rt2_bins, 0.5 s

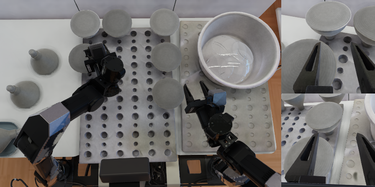R 285 -192 189, 93 24 -29, 19 -96 -20, 56. L 440 137 157, 89 31 -32, 31 -95 -6, 46. Camera 126 -9 868, 20 -1 -98, -2 -100 1

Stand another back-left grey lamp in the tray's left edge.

0 128 128 128 128 128 128 106 113 183 127 125 122 152 136
